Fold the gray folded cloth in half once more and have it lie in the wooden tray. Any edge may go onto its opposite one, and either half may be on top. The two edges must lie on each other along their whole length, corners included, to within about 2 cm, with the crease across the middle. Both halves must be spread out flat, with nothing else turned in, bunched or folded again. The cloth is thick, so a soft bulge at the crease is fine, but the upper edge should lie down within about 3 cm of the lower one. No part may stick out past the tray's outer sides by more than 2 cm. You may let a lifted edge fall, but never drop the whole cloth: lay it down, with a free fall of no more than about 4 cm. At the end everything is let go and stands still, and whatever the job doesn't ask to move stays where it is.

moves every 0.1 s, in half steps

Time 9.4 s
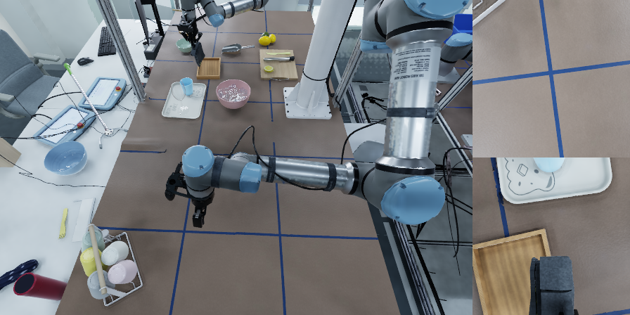C555 R436707610499600499402499518009 L473693332495600500517501599087

R526514494504448496491
R514510497502468498491
R506504497502482500491
R502500500500490500491
hold
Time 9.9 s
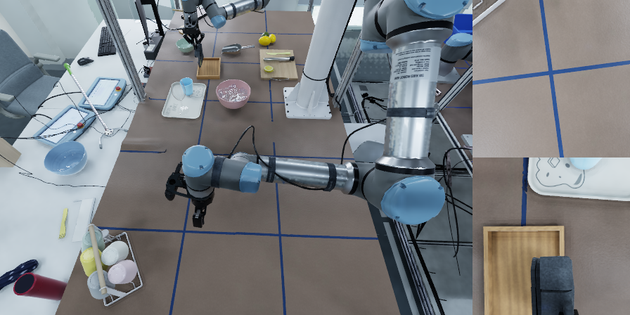C555 R438709610500600500400500501009 L473693332495600500517501599087

hold
hold
hold
hold
hold
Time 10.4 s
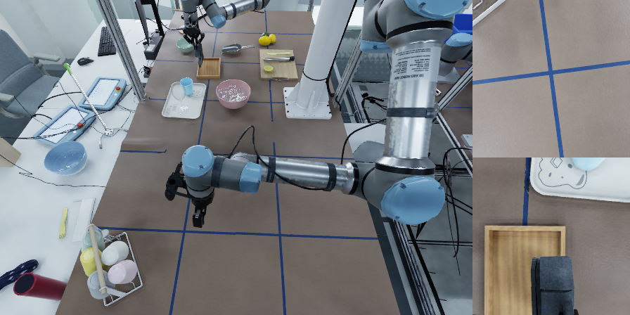C555 R439709610500600500400500499009 L473693332495600500517501599087

hold
hold
hold
hold
hold
